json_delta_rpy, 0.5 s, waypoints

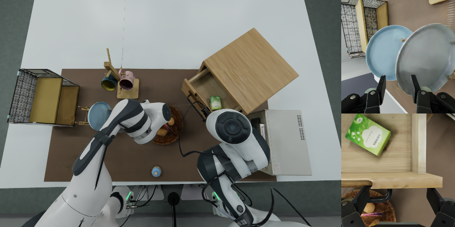R 524 -194 284, 14 -21 -97, -82 -57 1, 87. L 563 304 219, 5 82 -57, -5 -57 -82, 42. Camera 465 13 868, 16 -1 -99, -1 -100 1

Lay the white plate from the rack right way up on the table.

{"right": {"position": {"x": 2.2, "y": -4.7, "z": -0.1}, "rotation": {"roll": -0.2, "pitch": -0.5, "yaw": 0.3}}, "left": {"position": {"x": -2.1, "y": 2.4, "z": 1.1}, "rotation": {"roll": 0.1, "pitch": -0.4, "yaw": -0.2}}}
